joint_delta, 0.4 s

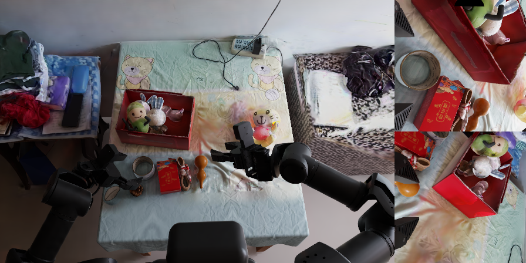R joints -54 -61 64 -122 -107 36 -36, 466 -88 140, 48 45 -75, 48 -85 -21, 56. L joints 0 50 -3 -125 14 57 -50, 429 224 78, 37 -51 -78, -82 -57 -1, 100. Camera -3 18 1280, 43 -2 -90, -4 -100 1

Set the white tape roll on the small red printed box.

R500500500500500500500499 L447455411569464468528501
